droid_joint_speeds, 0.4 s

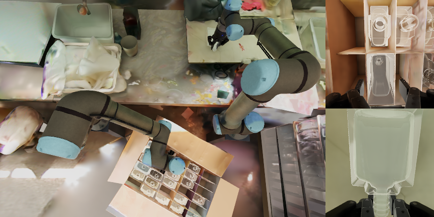R joints 95 -80 103 -113 -90 185, 517 -292 166, -1 -1 -100, 2 -100 1, 27. L joints 168 -115 -109 -57 90 -167, -237 0 8, 4 17 -98, -91 40 4, 62. Camera -218 11 1063, 30 2 -96, 6 -100 0

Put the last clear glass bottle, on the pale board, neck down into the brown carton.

[-0.01, 0.02, -0.17, 0.22, 0.02, -0.01, 1.00, 0.00, 0.02, 0.03, -0.05, 0.00, 0.00, 0.29]
